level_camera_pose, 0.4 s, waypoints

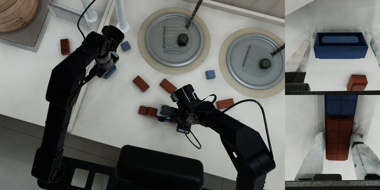R 143 952 119, -14 99 3, 26 0 97, 31. L -137 945 319, 0 100 0, 65 0 76, 80. Camera 967, 0 97 22, 100 0 0
R536738280486599503526500597031 L466736330500600500565500576080

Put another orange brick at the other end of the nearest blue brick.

R536738280486599504526500597054 L466736330500600500566500575051
